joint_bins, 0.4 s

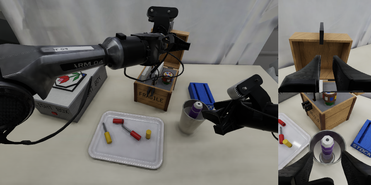R joints -14 59 -26 58 40 -87, 255 -238 171, 61 42 -67, 56 -83 -1, 47. L joints -49 125 -107 77 27 -86, 487 -117 274, 88 -35 -31, -36 -93 1, 20. Camera 20 -22 492, 68 0 -73, 2 -100 1

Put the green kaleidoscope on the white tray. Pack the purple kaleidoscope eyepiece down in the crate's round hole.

128 128 128 128 128 128 123 99 134 147 116 168 104 149
